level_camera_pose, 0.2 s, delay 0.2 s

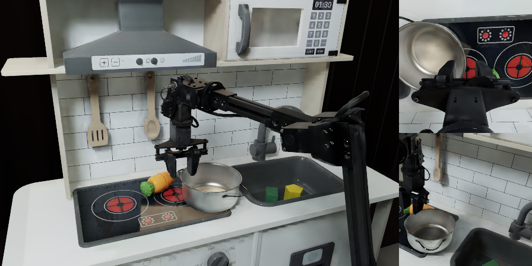R -24 305 583, 0 100 1, -94 1 -33, 31. Camera 385, 1 37 93, 100 -3 0
R494576396500600501406501467031

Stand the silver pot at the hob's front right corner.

R495576395500600501407501465031
